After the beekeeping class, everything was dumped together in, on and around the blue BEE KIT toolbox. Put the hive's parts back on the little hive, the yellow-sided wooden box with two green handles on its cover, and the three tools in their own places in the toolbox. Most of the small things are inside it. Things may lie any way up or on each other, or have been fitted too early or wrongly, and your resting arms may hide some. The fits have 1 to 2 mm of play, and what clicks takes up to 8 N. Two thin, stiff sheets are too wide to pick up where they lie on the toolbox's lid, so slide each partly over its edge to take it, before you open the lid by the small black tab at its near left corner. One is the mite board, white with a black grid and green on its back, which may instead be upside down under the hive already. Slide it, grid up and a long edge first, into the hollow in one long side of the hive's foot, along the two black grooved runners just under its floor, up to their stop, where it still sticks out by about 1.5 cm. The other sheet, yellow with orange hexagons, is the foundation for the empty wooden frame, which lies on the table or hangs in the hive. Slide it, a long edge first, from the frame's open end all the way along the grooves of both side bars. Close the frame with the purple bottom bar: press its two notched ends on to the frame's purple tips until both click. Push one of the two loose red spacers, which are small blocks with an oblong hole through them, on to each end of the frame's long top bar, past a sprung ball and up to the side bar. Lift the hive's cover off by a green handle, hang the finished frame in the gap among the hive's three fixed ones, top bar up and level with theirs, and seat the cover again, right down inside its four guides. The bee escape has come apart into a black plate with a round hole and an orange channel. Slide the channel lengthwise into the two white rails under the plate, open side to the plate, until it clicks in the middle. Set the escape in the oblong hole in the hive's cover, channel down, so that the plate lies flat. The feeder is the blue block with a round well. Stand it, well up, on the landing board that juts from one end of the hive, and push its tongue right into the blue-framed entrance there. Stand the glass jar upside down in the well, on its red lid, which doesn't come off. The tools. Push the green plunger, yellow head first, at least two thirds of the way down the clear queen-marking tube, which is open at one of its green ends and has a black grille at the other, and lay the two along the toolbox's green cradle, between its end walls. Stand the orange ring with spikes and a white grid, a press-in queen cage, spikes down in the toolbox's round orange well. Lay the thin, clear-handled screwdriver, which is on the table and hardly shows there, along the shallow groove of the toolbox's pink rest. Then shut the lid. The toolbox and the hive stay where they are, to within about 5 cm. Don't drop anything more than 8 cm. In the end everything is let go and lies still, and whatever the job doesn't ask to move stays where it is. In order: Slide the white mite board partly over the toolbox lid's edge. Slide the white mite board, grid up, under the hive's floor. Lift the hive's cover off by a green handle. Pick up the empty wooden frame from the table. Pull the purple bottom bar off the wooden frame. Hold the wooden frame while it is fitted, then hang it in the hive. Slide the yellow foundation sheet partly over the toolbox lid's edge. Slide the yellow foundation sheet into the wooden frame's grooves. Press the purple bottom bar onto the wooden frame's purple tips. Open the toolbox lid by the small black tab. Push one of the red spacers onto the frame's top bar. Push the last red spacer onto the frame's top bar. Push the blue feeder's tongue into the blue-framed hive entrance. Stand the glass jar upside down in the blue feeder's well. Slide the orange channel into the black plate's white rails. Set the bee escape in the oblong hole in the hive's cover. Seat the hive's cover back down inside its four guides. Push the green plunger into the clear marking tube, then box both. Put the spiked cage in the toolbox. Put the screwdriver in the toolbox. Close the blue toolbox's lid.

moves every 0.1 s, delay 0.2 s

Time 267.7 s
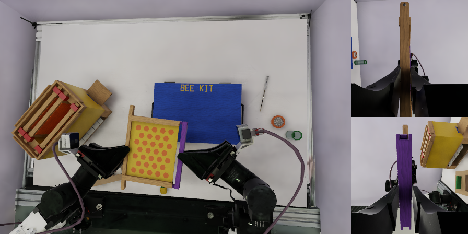C582 R489637241421499561504600507020 L454638245562493578498400493014

R479494506501487500490 L504497495501504500490
R477494504502485500490 L507497492501506500490
R476494502502484500490 L510498489501507500490
R476495499502483500490 L513498486501509501490
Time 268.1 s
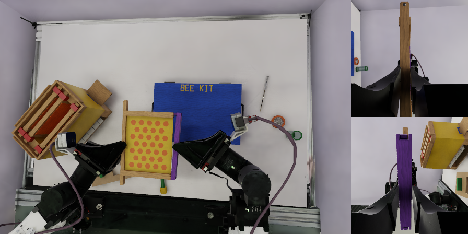C582 R485637248418499557503600506020 L451638249556494582498400494014

R475495496502482500490 L516499483501511501490
R476495493502483500490 L519499481502513502490
R476496491502484500490 L522500479502515502490
R480496490502486500490 L523500478501516502490
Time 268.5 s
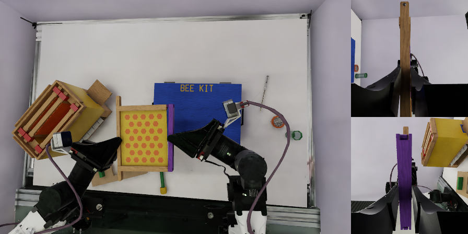C582 R482637252414499551503600507020 L448638251551493586498400494014

R480497488502486500490 L525501477501517502490
R482497486501487500490 L526501476501518502490
R483498484501488500490 L527501475501518502490
R484498483501489500490 L528501475501519502490
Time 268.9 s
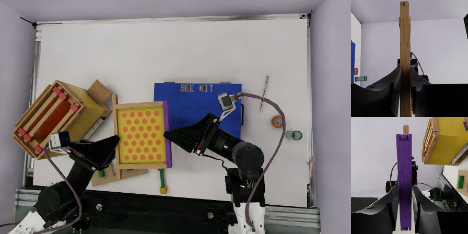C582 R480636254412499547503600507020 L447638252549493587497400493014

R484498483501489500490 L528502475501519502490
R487499481501491500490 L528502475501519503490
R491500478501493500490 L528502475501519503490
R497501475501497501490 L528502475501519503490
R503502471501501501490 L528502475501519503490
R508504468501504501490 L527503475501518503490
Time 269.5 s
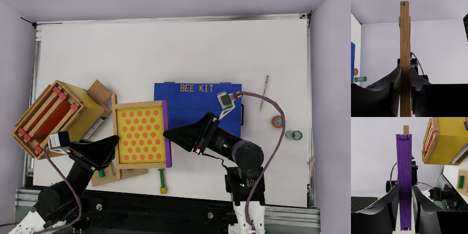C582 R480636254412499547503600507020 L447637252548493587497400493014

R511504470500506501490 L524503478500516502490
R511505473500506501490 L520503482500513502490
R511506476499506502490 L516503486500510502490
R507507483499503501490 L512504489500508502490
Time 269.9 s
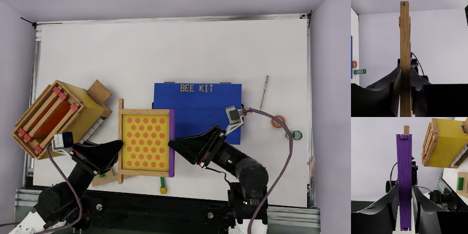C582 R484635248416498555503600509020 L450637249556492583497400492014

R506507487498503501490 L509504493499505502490
R506507489498503501490 L506503496499503501490
R505508491498503501490 L505504498
R505508491498503501490 L503504499
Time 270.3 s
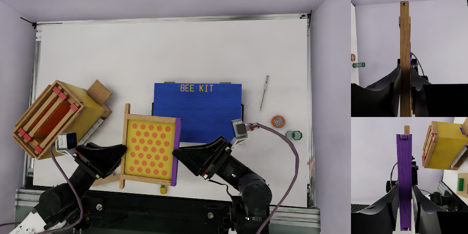C582 R486635244420497559503600509020 L453637246561492579497400492014

R505506492498503501490 L501502500
R505506493498503501490 L499502501
R505506494498503501490 L499502502
R504506496 L497502504
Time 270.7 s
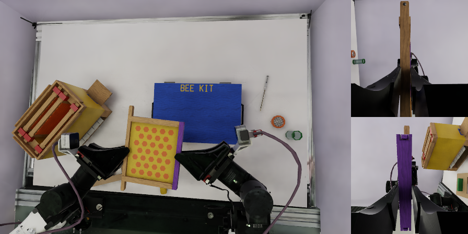C582 R488636241422497562503600509020 L454637245563492577497400492014

R503506498 L496502504500497501490
R501506500499500501490 L496501505500497501490
R500505501 L496501505500497501490
R498504503499498501490 L496501505500497501490
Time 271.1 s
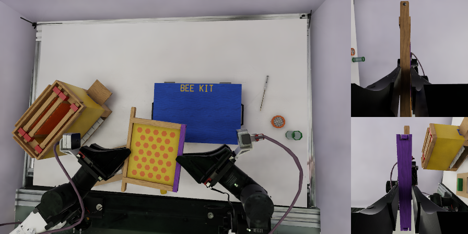C582 R488636240423497564503600508020 L455638244565492576497400493014

R496504505499496501490 L496501505500497501490
R496503504499496501490 L496500504500497501490
R497501502 L497498503
R498497499 L498495501
R499495498 L498494500
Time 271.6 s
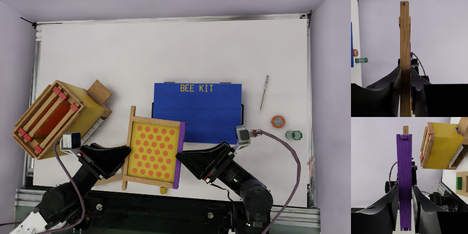C582 R488638241422499562503600506020 L454639245563495577499400494014

R498495498 L498494500
R498495498 L498494500
R499496498 L498495500
R499497498 L498496500
R499498498 L499497500
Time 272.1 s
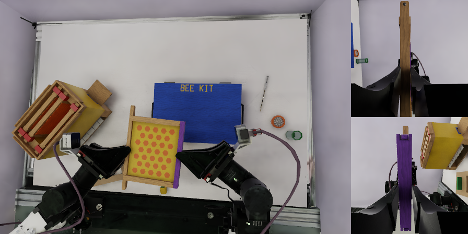C582 R488638242422498562503600506020 L454639245563495578499400494014

R499499498 L499498500
hold
hold
hold
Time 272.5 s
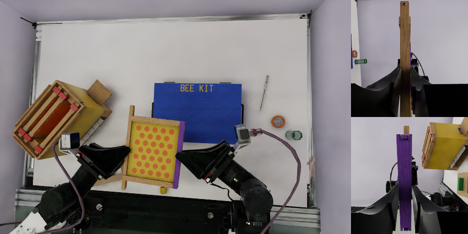C582 R488637242422497562502600507020 L454638245563494577499400493014

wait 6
R500501499500500500520
R500502499500500500520
R503502498500500499519
R509503500
R515504501499503499500 L499498500
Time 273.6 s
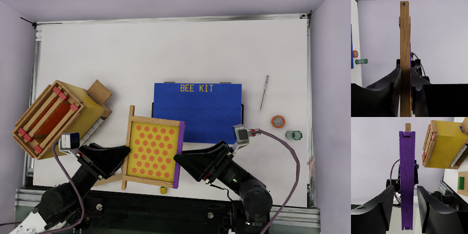C582 R487637241420496560502600508038 L454638245563494578499400493014

R519505501498503499500 L499498500
R517506503498503500500 L500498500
R515507502497502500500 L500498499
R513508502496502500500
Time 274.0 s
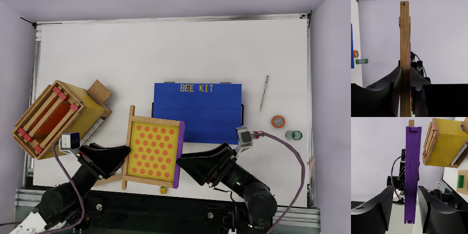C582 R489636239420495559502599511039 L454638245563494578499400493014

R514507502496503500500 L499498500
R515506502496503500500
R514507502496503501500
R514508503495503501500 L500498499
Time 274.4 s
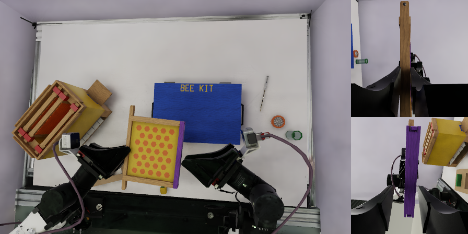C582 R492635238419495559503599511039 L454638245563494578499400493014

R511508504495503501500 L500498499
R509507504496503501500
R507506505496503501500
R506506505496503501500
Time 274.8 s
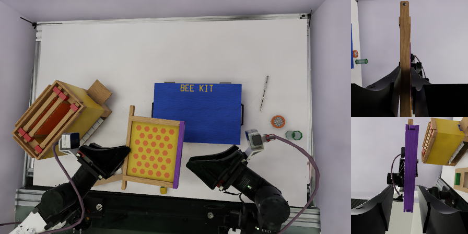C582 R495636237419496559503599511039 L454638245563494578499400493014

R506506506496504501500
R506506507496504501500
R506506506496504501500
R504505505496503501500
